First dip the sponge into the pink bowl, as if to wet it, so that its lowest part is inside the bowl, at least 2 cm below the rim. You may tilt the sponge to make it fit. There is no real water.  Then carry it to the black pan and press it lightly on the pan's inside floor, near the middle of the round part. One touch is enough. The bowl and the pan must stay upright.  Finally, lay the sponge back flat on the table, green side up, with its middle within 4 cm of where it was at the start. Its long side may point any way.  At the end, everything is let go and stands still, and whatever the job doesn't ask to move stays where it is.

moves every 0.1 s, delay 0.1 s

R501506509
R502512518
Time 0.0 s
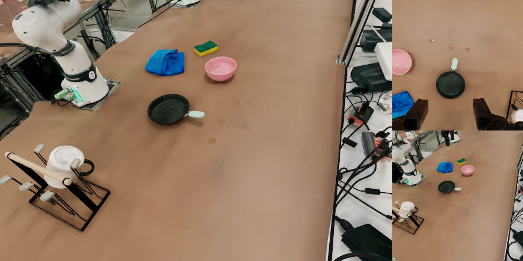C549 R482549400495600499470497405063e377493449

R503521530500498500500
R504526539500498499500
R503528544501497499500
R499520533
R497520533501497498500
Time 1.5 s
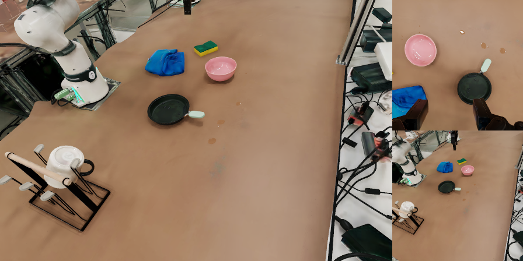C549 R487573434494600501488500401063e373493455

R499519532502494497500
R498519533502494497500
R498520534502493498500
R499523538502492498500
R499518531502493498500
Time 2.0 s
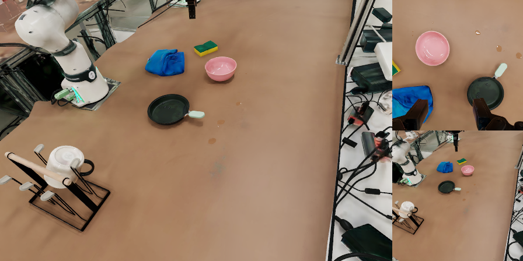C549 R488581446494600502496502400063e373493456

R500520532502493498500
R502522533503493498500
R503525538503491498500
R503521531503493498500
R503522532503493498500
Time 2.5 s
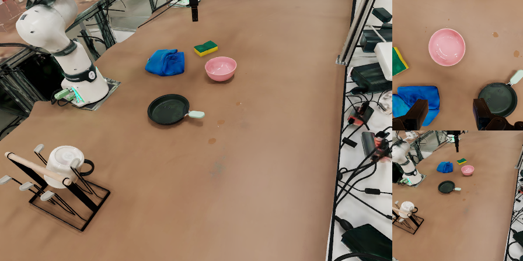C549 R488589459495600503505503400063e374493457

R504523534503492498500
R504526538503491498500
R503521531502493499500
R504522532502493499500
R505523534503492499500
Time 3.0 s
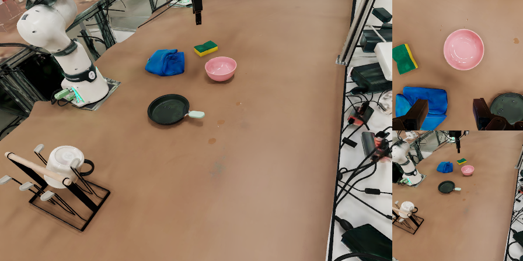C549 R489597471495600504514505401063e377493458

R505526538503492498500
R504521531503493499500
R503522532503493499500
R504522533503492499500
R505525538503491498500
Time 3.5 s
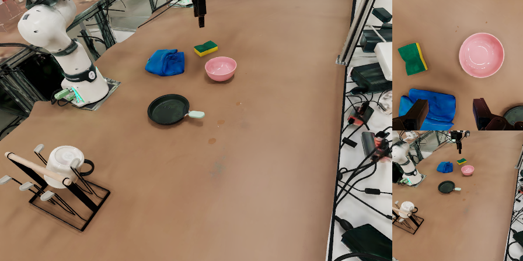C549 R490606483495600506523507403063e382494459

R504521531503493499500
R504523532503493499500
R505524533503493499500
R506527537503492498500
R505522530502493499500
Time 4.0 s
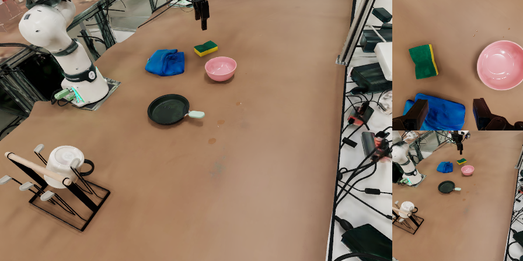C549 R491614495495600507531509405063e388496461

R506524530502493499500
R507526529502492499500
R509530532502491498500
R509524526501493499500
R509528525500494499500
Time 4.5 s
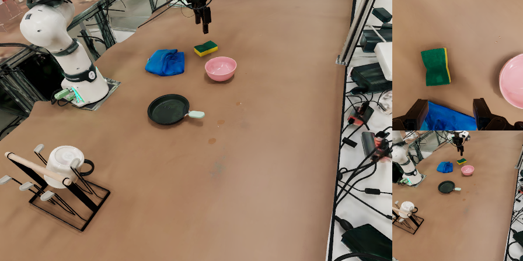C549 R492624506494599510539511408063e395499462

R510531524500495499500
R510534525500495498500
R509529522500497499500
R508528517
R509524512
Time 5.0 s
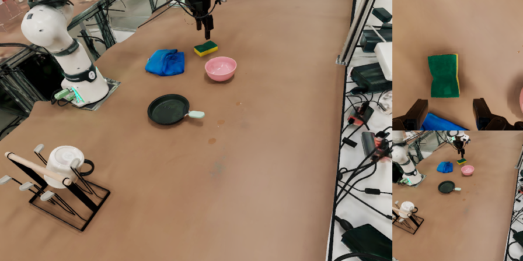C549 R492635515494599510545512411063e404503464

R509521508
R508519506
R507516505
R507513505
R506511504
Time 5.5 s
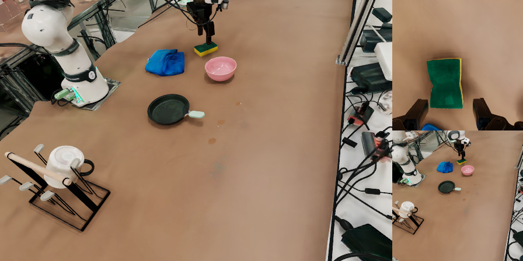C549 R493643518493599511545513412063e409507465

R506510503
R506510502
R507510502
R507507501
R507504501
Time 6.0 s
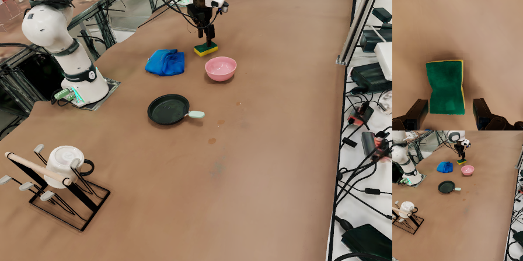C549 R493647519493599511545513412063e411509466

R506502500
R506500499
R506500499
R505500499
R505500499
R505500499
R505500499
R505500499
R504500499
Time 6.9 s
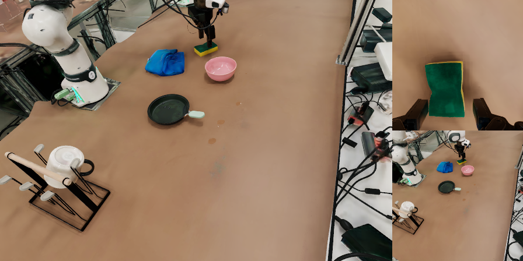C549 R494647519494599511545512412063e412509466

R503500500
hold
hold
hold
hold
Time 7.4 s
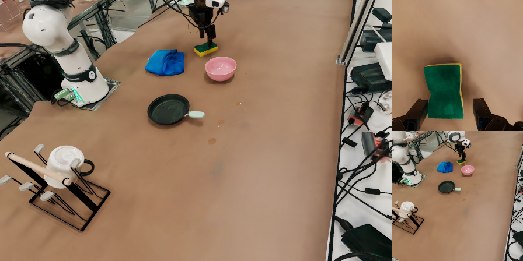C549 R495647519495599510544511411063e412510467

R500503501500499500500
R500506503
R500507504500498500500
R499508505
R500508505
R500508505501498500500
R500508505
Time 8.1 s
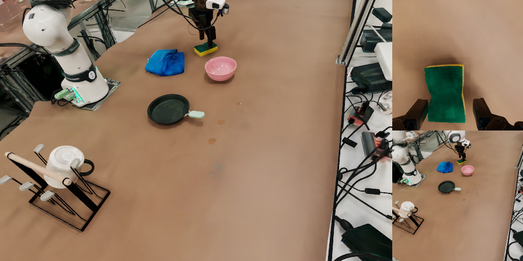C549 R494650521495599510546511412063e414511467

R499508505
R499507505
R498507505
R498507505
R498506504
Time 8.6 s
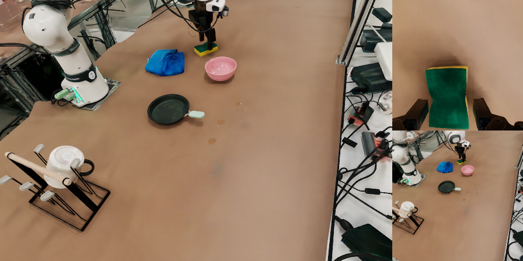C549 R494653522494599510547512412063e415512468

R498507504
R498507504
R498507504
R499507502497500498500
R500507500494500497500
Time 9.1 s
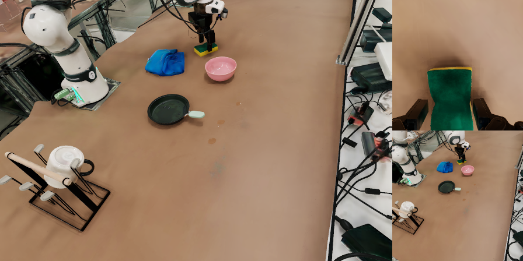C549 R493656524495599510547511413063e416513469

R500507499493500496500
R500506500492500496500
R500504499494500497500
R500502499496500498500
hold
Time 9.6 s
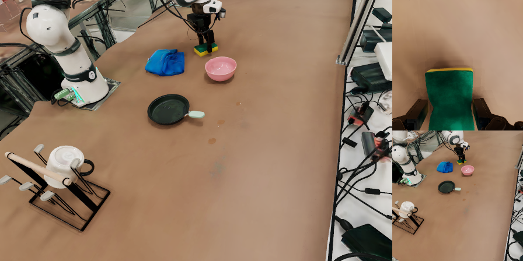C549 R493658524499600501548502412063e416514473

R501500498
R501500498499500499460
R501500498499500500460
R500500499500500500460
R499500500500500500460
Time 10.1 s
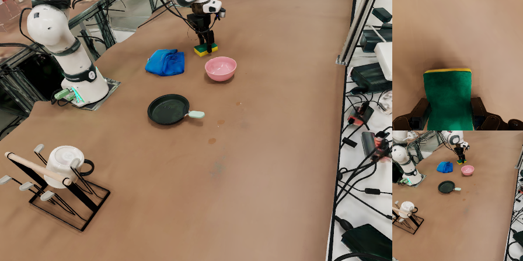C549 R494658523500600500548500412051e416514474

R499500500500500500460
R499500500500500500460
R499500500500500500460
R499500500500500500460
hold
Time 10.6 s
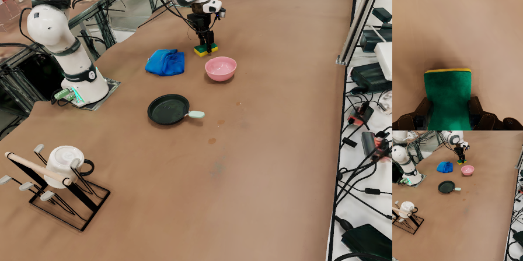C549 R494658524500600500548500412047e416514474

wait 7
R499489499
R499478499
R499455497499500503490
R498434494497500505490
R498421483495500511490
R498416472493500515490
R499432463494499517490
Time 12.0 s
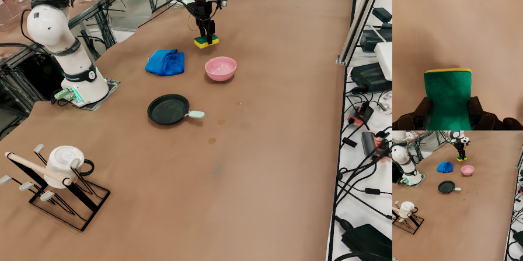C549 R495643521497600495547497412047e411510472

R501451459495499516490
R502468458497498516490
R500482470499498513490
R501490470499498513490
R502494469499498514490
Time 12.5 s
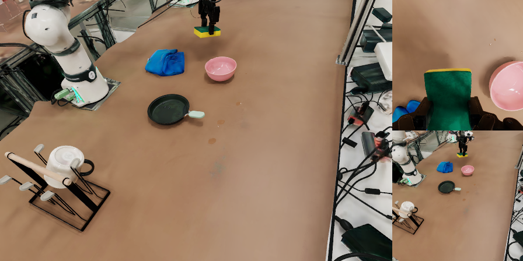C549 R497627505483598486546495411047e409508469

R504496463498498515490
R505496470499498513490
R507497467498498512490
R508497464498498513490
R508497459497498514490
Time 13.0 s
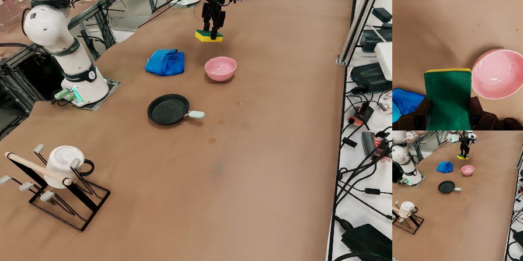C549 R499626492471594482546497411047e415511467

R507497467498498512490
R508499465498497511490
R508500466498497511490
R507500466498497511490
R507500468499498511490
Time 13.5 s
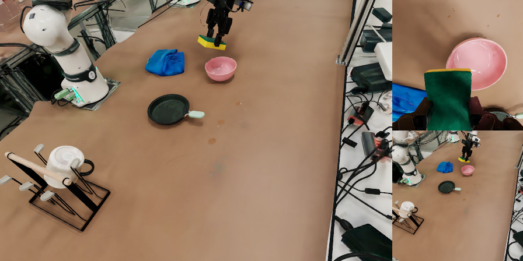C549 R501627478461589476546496411047e421517465

R505500478500498509490
R504502483501498507490
R503503487502498505490
R501503488502497505490
R500502489502497505490
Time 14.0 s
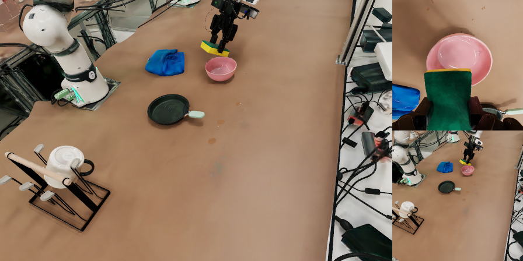C549 R504629469457586474546496411047e426522464

R500502490503498505490
R499502491503498504490
R499501491503498504490
R499501491503498504490
R500500493503498504490
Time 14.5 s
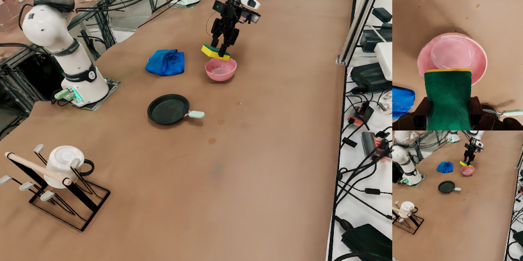C549 R504631466456586474546496411047e427524464

R500499496503498503490
R499498498503498503490
R499498499503497503490
R499497499503497503490
R499497499503497503490
R499497500503498503490
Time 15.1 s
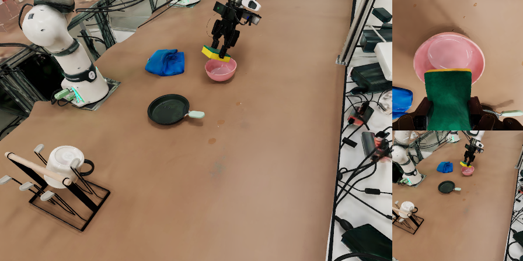C549 R504632465455585474546497411047e427524463

R499497500503498503490
R499497500503498503490
R498498500503498503490
R498498500503498503490
R498498500502498503490
R498497500502499503490
R498497500502499503490
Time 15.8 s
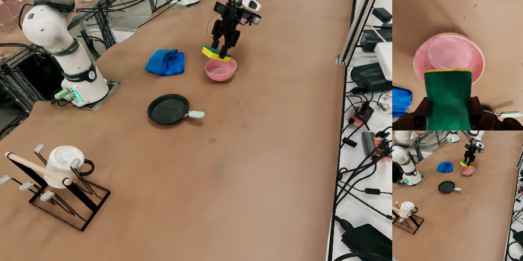C549 R505632465455585474547497412047e428524463

R497497500502499503490
R497497500502499503490
R497497500502499503490
R497497500502499503490
R497497500502499503490
R497497500502499503490
R497497500502499503490
R498498501502499502490
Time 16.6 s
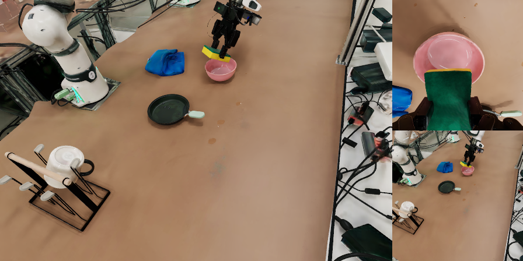C549 R504631464454585474547498412047e428525463

R499499501
R499500502
R499500503
R499500503
R499500503
R499500502
R499500502
R499510502
R499520502
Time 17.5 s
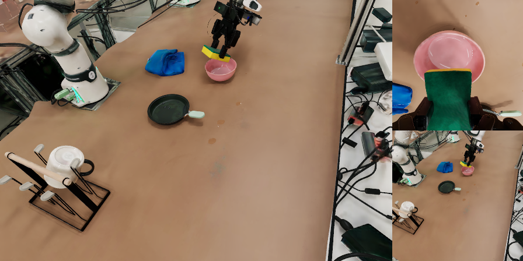C549 R504631464454585474548499412047e428526463

R500533502
R501542501
R503540501
R504534501
R504521500
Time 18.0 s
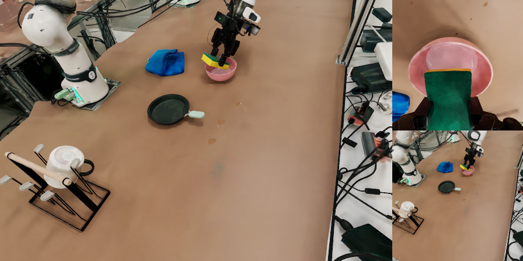C549 R503641464451584475548501412047e431529463

R505511500500501497490
R505494500499501497490
R505481501499501496490
R503461499499501497490
R498443497
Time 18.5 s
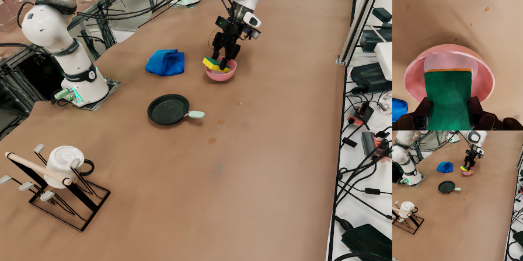C549 R504643464452584475548501412047e432530462

R486442488
R476450480
R469463476
R460479471
R455489468
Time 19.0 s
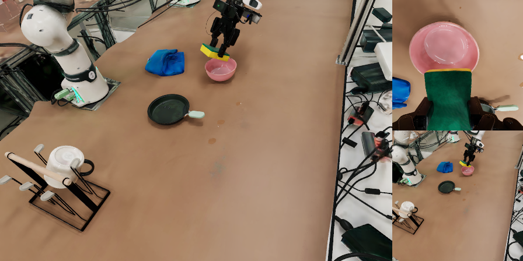C549 R502627459453584475547500412047e426522461

R453496465
R463499474
R464499472500498497490
R463499470499498496490
R460499466499498496490
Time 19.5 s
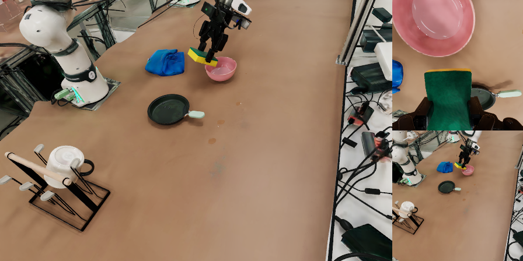C549 R490625450450583476546502411047e418513456

R466499472499498496490
R465498471500498496490
R464498470500498496490
R460499466499498496490
R467499473499499496490
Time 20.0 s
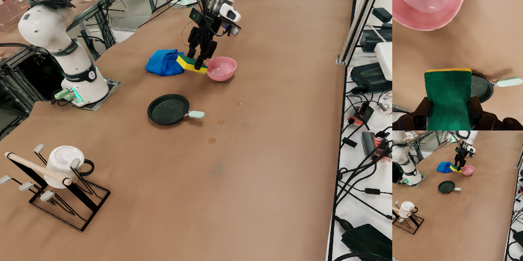C549 R479625439450583476547502412047e410507454

R466499473499499495490
R465499472500498495490
R461500468500498495490
R468499474500498496490
R466500473500499496490
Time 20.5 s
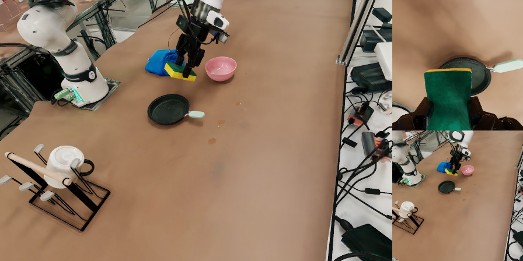C549 R469625429450583476547502412047e402502452

R466501473499498496490
R462503469499498495490
R469502476500498495490
R470510477500499495490
R471517479500498495490
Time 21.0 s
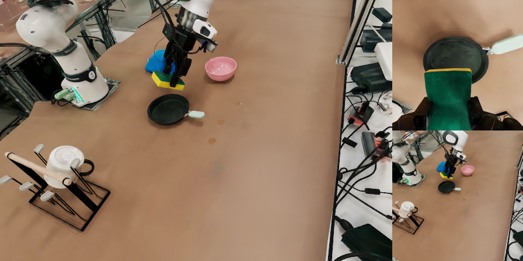C549 R458625418450583476546502411047e395499450

R472522479500498496490
R478527486500498496490
R486526492500499496490
R493524497500499496490
R496522499499499496490
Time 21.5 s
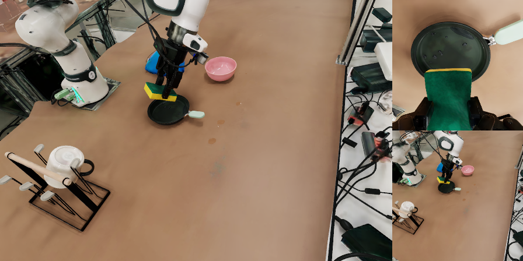C549 R451633413451584476547502412047e393498449

R498520499499499497490
R498518498499500497490
R498516498499500497490
R499515497498500496490
R499515497498501496490
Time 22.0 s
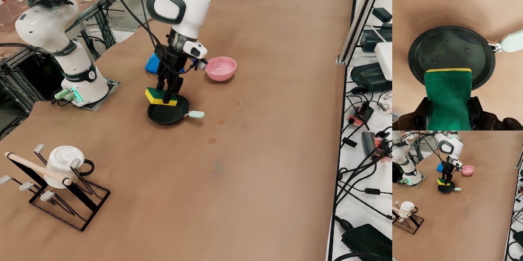C549 R450638413451584476548503412047e396500448

R498514498498501496490
R498511498498501496490
R498508498498501497490
R498505498498501497490
R498504498498501496490
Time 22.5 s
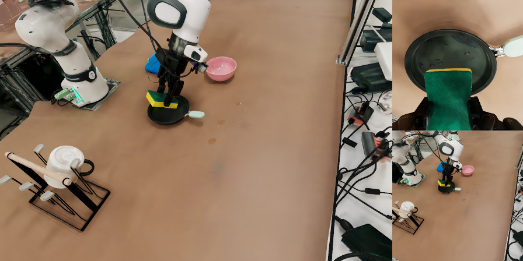C549 R450641413451584475549503413047e398500448

R499503498498501496490
R499503498498501496490
R498503498498501496490
R498503498498501496490
R498503498498501496490
R498503498498501496490
R498503498498501496490
R497502499499501497490
R497500501
R498498501
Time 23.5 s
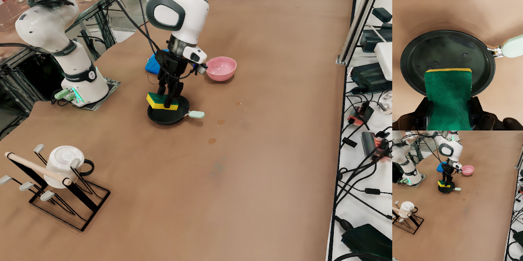C549 R450643412453584475548501412047e398500448

R499497501
R500496501
R500496501
R499496501
R499496501
R499496501
R499497501
R499497501
R499497501
R499497501
R500498501
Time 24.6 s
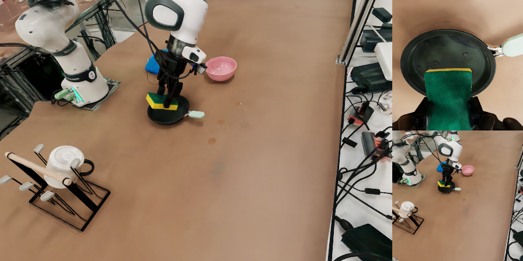C549 R450643412453585475548500412047e397500448

R500498501
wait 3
R499502501
R499505501
R499507501
R499509500
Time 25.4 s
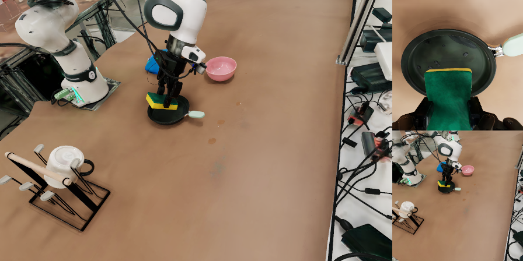C549 R450643412454585475548500412047e397500448

R500510500
R500511500
R501512500
R501514499
R501514499
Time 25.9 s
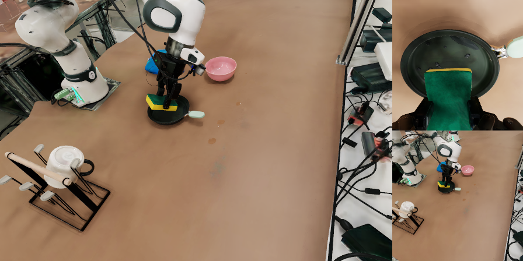C549 R449645413454585475548500412047e397500448

R502515499
R502515499
R502514499
R502514499
R502515499
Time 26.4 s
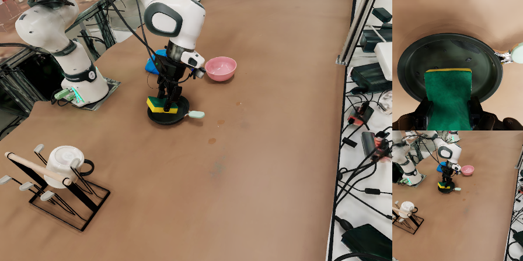C549 R449648413454585475548500412047e399501447

R502514498
R502515498
R502515498
R503514498
R503515499
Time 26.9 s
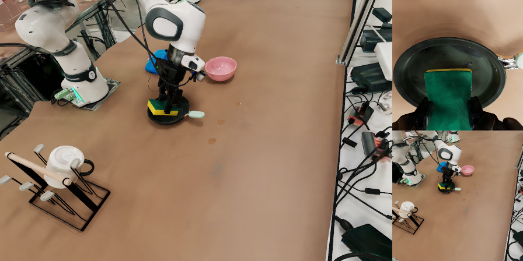C549 R449651413454585475548500412047e401502447

R503516499
R500500500500500500490
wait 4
R500489500
R500478500
R500455501
R498434502
R502427516502500500490
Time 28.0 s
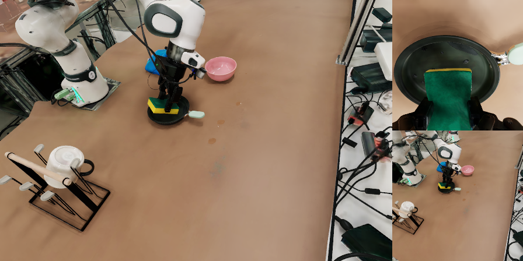C549 R450646412455586474548498412047e398501448

R507427532503499499490
R512446545505499498490
R514465552506499498490
R514481553506499498490
R510491540505500500490
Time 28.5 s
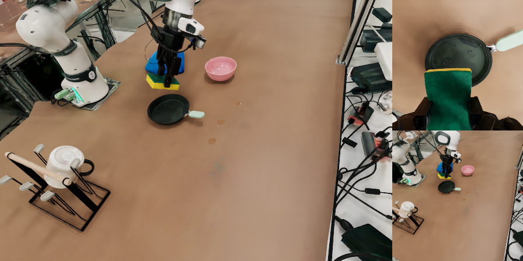C549 R454626422461588475548496412047e384495452

R510495540505501499490
R512497542505501498490
R516496547505501497490
R516496540504501497490
R518497542504501496490
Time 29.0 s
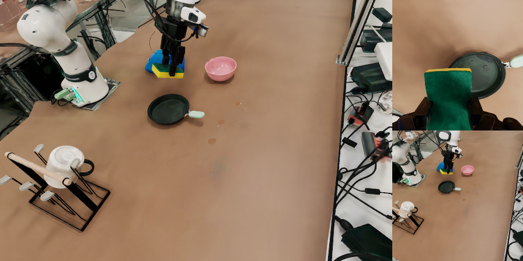C549 R458625436464591478549498413047e383494455

R520498544505501496490
R521498549505501495490
R518498541505501496490
R519499543505501496490
R520499544505502496490
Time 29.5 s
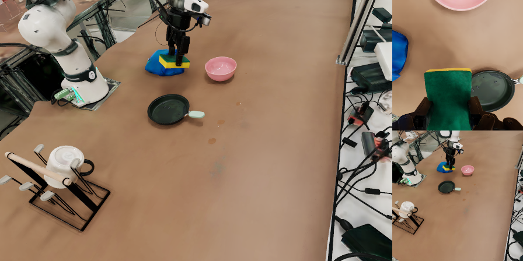C549 R463625450470593481549498413047e382494457

R522499549505502495490
R519500542505501496490
R519501544505501497490
R520502546505501497490
R523502551506501496490
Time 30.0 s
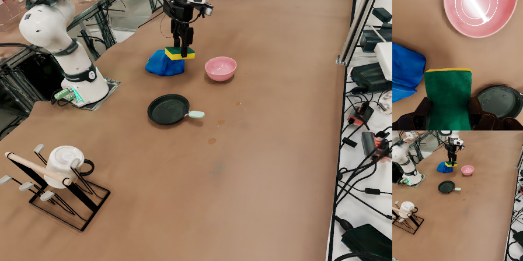C549 R469624463477596484549497413047e382494459

R520503543505501497490
R520503545505501497490
R521503546505501497490
R523503552506501497490
R519504544505501498490
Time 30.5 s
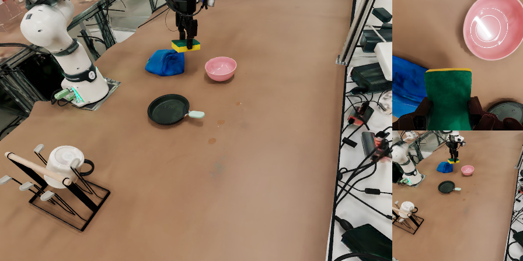C549 R474624477484598487549497413047e384495460

R520504546505501498490
R521504547506501497490
R523504553506501497490
R519504545506501498490
R519505546505501498490
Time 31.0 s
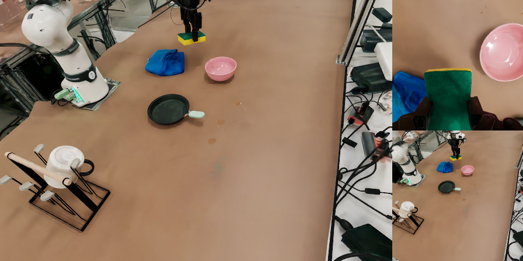C549 R480624491490599491548497413047e387496462

R520507548506501498490
R522508552506501497490
R519508545505501498490
R518514544505501498490
R519520544504501498490
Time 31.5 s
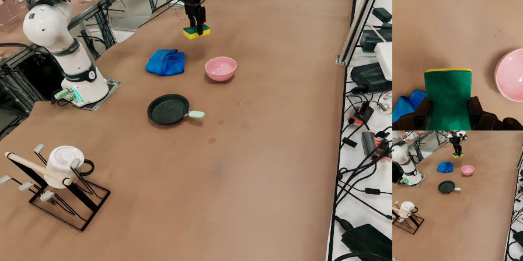C549 R486625505497600495548498412047e392498465

R521526546504500498490
R518523538503500499490
R516531532
R515538527
R515546525
